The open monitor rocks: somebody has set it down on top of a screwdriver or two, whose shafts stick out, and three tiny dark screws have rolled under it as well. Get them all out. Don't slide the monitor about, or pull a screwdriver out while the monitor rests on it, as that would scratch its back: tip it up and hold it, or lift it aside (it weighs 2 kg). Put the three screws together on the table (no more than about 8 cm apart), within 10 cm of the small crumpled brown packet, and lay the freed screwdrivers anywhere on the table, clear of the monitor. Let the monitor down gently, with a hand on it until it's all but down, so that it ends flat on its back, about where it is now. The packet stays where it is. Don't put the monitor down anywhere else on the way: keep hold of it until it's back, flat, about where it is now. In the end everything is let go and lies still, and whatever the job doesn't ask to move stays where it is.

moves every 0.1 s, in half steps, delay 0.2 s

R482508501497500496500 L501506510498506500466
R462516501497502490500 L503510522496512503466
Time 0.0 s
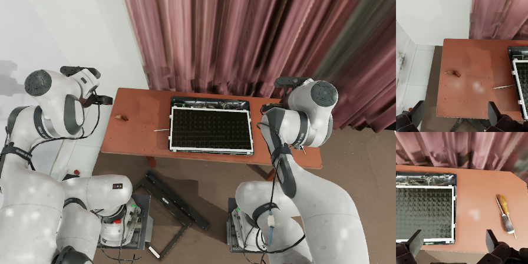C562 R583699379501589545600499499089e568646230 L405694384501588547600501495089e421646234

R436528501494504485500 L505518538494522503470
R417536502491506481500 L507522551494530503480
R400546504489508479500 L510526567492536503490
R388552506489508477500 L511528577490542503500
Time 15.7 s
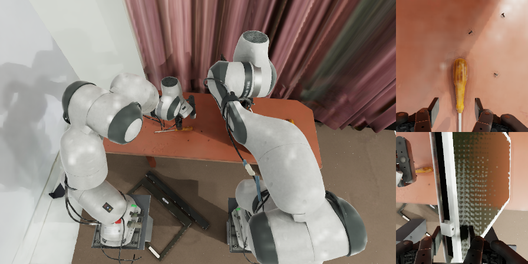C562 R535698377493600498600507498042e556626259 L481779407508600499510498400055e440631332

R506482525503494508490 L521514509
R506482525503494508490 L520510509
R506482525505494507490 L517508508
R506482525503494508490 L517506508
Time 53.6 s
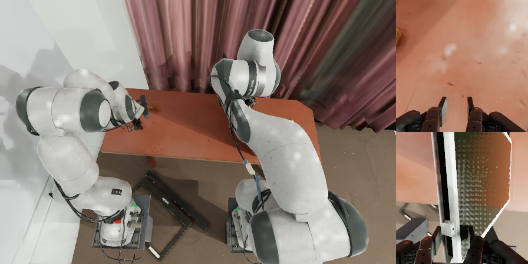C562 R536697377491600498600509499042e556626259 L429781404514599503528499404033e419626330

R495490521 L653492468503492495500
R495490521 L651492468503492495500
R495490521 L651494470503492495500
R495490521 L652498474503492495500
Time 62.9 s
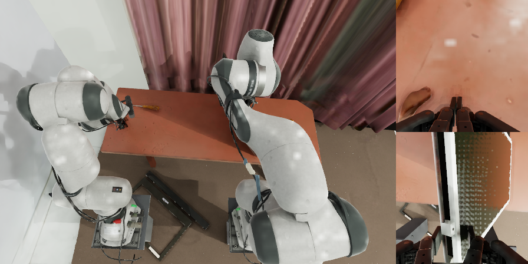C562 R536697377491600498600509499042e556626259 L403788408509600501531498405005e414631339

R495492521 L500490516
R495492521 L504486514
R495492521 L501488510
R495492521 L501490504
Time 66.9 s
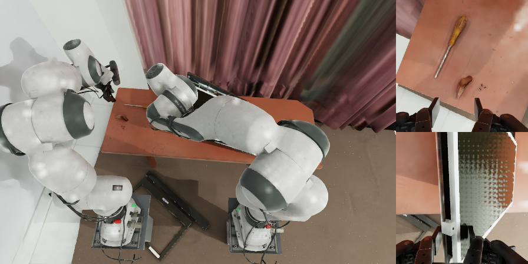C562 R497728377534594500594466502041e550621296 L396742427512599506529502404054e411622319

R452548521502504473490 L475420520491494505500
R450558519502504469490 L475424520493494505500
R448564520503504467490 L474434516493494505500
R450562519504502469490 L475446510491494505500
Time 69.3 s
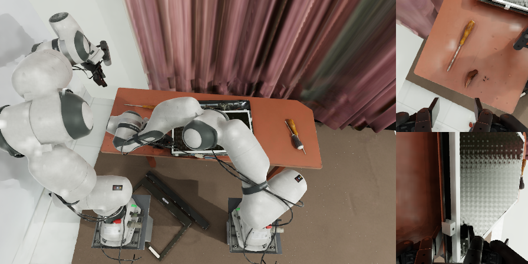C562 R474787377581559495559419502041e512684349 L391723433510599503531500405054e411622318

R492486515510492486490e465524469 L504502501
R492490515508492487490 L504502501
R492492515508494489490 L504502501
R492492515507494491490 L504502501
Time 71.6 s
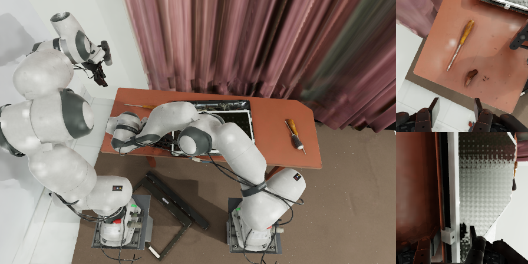C562 R475787380584554496554416501046e508688346 L392723433510600503531500405054e411622318

R460490492505492495500
R454490488505492495500
R450488489505494493500
R444472488507494493500
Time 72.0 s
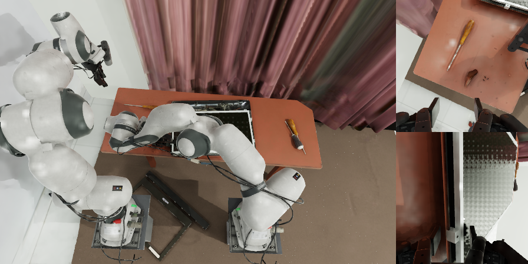C562 R473787381584554496555416501046e507690345 L392723433510600503531500405054e411622318

R442458488507494493500
R450426487505494493500
R462400487505496491500
R472390490505496493500
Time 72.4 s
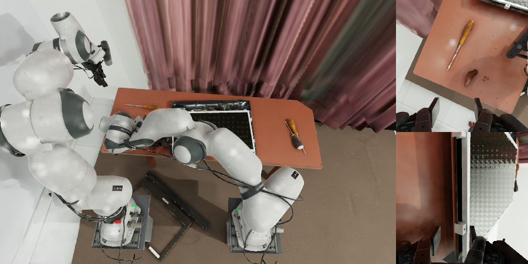C562 R467786381583555497555417501046e503695341 L392723433510600503531500405054e411622318

R480390489505496493500
R486414488505496493500
R490436483505496493500
R491458479503496493500
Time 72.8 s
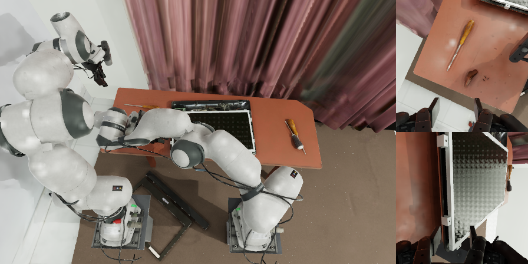C562 R463774382584555498555416501046e501694338 L392723433510600503531500405054e411622318

R492468475503496492500
R492470475503496492500
R492470475503496492500
R492472475503496493500
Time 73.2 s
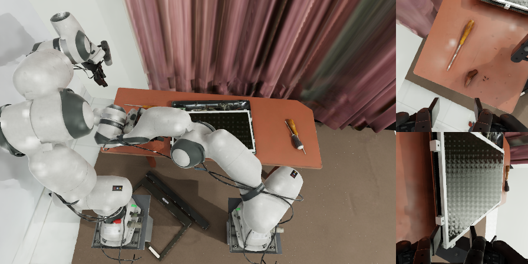C562 R463771382584555498555416500046e501693338 L392723433510600503531500405054e411622318

R491472477503496493500
R491472477503496493500
R491472477503496493500
R491472477503496493500
R491472477503496493500
R491474479503496493500
R492480487503496495500
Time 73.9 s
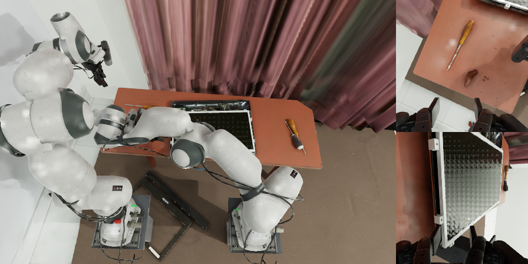C562 R463771382584554498554416501046e501693338 L392723433510600503531500405054e411622318

R495486497
R500492502
R503494506
R503494506
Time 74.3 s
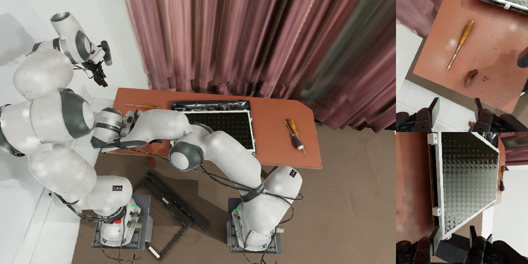C562 R462768379585552499552415502046e500692336 L392723433510600503531500405054e411622318

R503496506
R503496506
R503496506
R503496506
R503496506
R503496504
R502498502
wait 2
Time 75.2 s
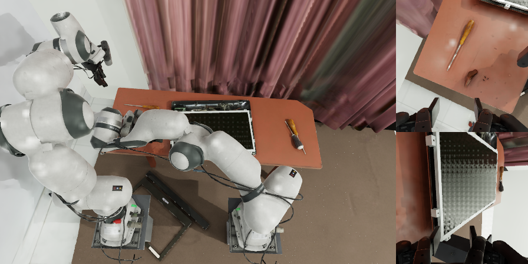C562 R462768379585552500552415501046e499692336 L392723433510600503531500405054e411622318

hold
hold
hold
hold
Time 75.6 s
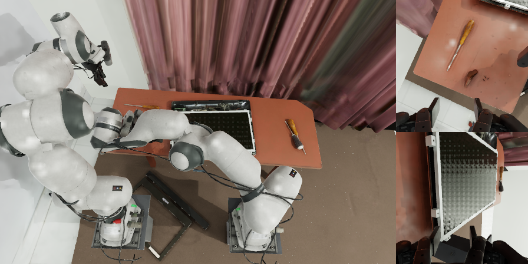C562 R462768379585552500552415501046e499692336 L392723433510600503531500405054e411622318

hold
hold
hold
hold
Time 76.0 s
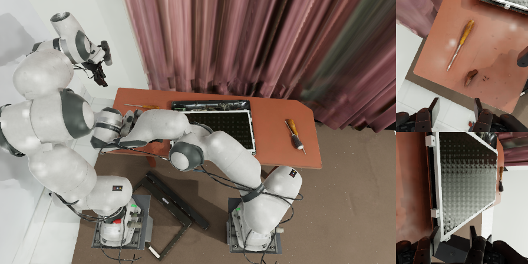C562 R462768379585552500552415501046e499692336 L392723433510600503531500405054e411622318

hold
hold
hold
hold
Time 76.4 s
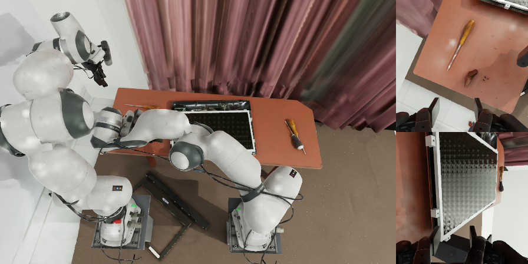C562 R462768379585552500552415501046e500692336 L392723433510600503531500405054e411622318

done
